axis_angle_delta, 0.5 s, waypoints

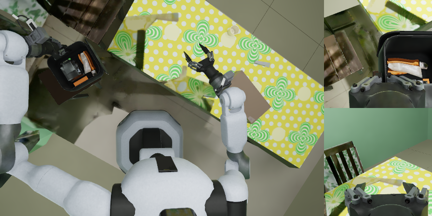R 549 -157 178, 78 50 -39, 46 -87 -19, 86. L 537 393 136, 13 -38 -92, -86 -51 8, 7. Camera 362 91 1156, -9 -11 -99, 1 -99 11

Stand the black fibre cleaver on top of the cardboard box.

right position: 2.1 10.2 3.9; rotation: 0.45 0.61 0.65 19.1; gripper: 8.5
left position: 4.3 -12.9 3.1; rotation: -0.08 -0.07 -0.99 8.8; gripper: 0.0
